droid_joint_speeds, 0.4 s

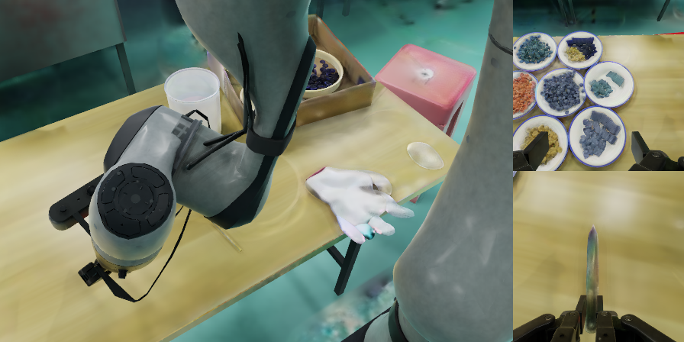R joints 3 15 33 -146 -99 163 116, 368 -1 65, 44 8 -90, 22 -98 1, 14. L joints 4 -65 6 -162 1 125 8, 348 361 404, 48 -1 -87, -1 -100 1, 88. Camera -43 -1 702, 54 -35 -76, -54 -84 1

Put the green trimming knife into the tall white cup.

[-0.02, 0.00, 0.02, 0.00, -0.01, -0.01, 0.00, 1.00, 0.00, 0.00, 0.00, 0.00, 0.00, 0.00, 0.00, 0.00]
